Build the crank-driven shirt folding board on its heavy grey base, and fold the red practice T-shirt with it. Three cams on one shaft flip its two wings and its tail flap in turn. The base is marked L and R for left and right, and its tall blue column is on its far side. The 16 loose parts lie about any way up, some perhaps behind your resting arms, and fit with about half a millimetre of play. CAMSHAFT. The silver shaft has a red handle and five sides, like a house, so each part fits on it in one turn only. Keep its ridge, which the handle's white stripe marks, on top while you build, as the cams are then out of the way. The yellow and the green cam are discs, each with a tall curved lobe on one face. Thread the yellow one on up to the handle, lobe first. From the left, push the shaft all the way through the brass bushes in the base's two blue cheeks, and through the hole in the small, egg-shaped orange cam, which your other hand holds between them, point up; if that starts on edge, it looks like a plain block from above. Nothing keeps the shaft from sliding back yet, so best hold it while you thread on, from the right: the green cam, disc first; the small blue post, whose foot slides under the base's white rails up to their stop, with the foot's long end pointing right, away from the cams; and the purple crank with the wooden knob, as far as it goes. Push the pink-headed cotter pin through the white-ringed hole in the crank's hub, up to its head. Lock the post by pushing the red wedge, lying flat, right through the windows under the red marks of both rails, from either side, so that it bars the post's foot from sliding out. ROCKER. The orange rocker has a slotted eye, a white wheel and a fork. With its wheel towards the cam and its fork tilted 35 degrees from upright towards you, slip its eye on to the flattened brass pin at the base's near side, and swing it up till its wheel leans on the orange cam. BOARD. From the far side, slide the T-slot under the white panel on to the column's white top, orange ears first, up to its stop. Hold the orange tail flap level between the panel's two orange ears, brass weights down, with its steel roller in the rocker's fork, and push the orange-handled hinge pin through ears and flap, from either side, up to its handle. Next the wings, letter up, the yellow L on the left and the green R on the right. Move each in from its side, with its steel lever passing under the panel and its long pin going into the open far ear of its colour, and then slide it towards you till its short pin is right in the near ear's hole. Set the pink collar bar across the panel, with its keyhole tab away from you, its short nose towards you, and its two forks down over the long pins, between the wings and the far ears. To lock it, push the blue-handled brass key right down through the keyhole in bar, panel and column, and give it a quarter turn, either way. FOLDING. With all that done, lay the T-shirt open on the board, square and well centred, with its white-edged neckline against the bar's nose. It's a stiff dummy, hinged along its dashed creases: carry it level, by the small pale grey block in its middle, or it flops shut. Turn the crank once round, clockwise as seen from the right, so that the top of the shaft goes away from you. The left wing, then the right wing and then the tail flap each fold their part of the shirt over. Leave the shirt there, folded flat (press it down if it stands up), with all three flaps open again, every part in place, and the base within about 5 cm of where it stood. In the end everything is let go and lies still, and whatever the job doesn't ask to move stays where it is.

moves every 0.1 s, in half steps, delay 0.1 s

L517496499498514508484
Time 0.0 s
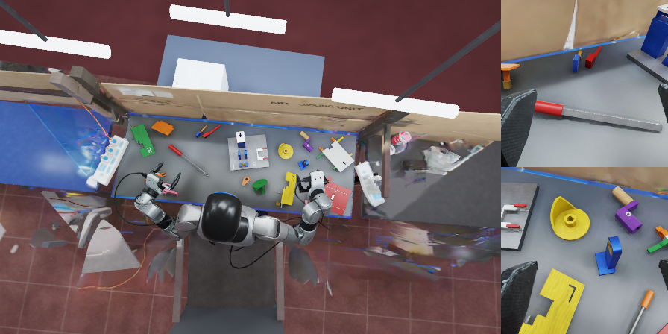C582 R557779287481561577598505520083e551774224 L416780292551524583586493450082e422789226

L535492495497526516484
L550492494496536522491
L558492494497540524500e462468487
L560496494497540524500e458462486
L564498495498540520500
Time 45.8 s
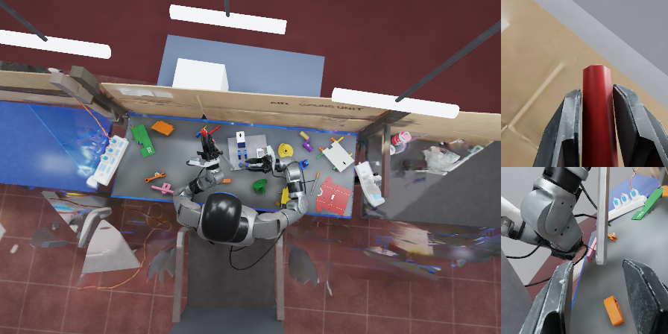C582 R491778296401485498489557581032e545776252 L456745320484450585577440479019e427789264

R475494516486506527500e481514507
R478500510487502517500
R477498506490500514500
R477500506490500512500
R482500505493500510500
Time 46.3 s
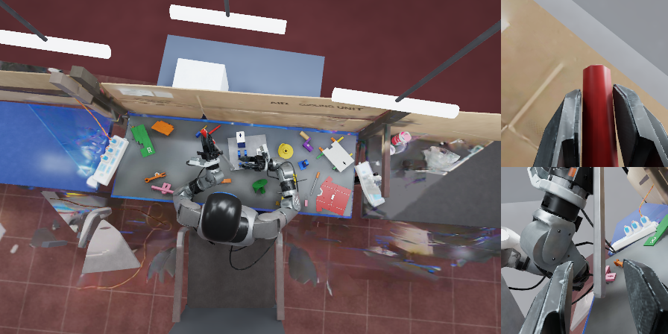C582 R486777298405470502482561577032e540780254 L456745320484450585577440479019e427789264

R484500506493500509500
R486500504494500507500
R486500504494500507500
R486500504494500507500
R489502503494500505500
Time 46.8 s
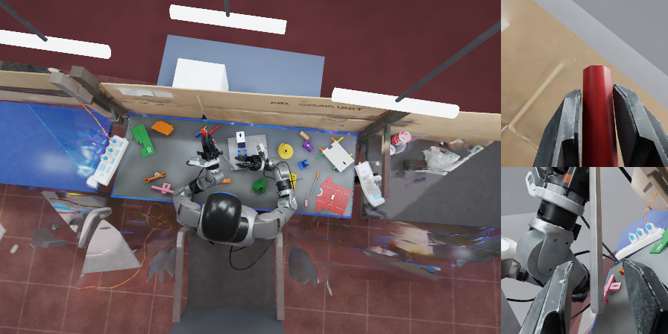C582 R482777299407464503479563575032e537782254 L456745320484450585577440479019e427789264

R493502502
R498500499
hold
hold
R483490501499498502500
R466478503501496502500
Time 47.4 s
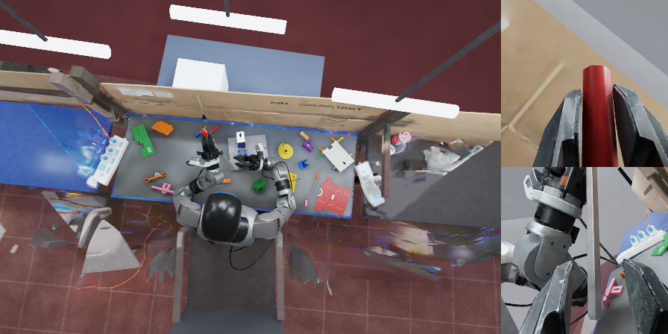C582 R481777300407464504479564574032e536782255 L456745320484450585577440479019e427789264

R460476501
R467484499
R476492497
R484494497
R487494496
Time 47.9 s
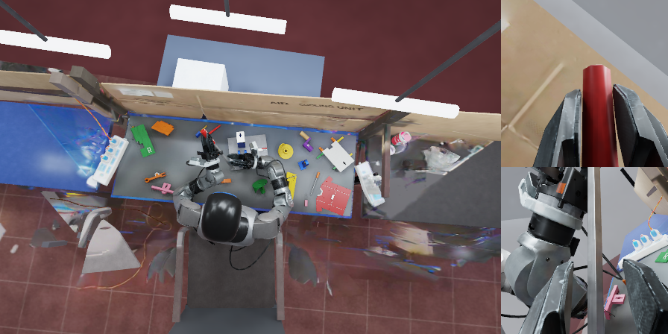C582 R475774300407463503477563574032e533783256 L456745320484450585577440479019e427789264

R484492497
R482492497
R484494497
R485494496
R489494495500498500468
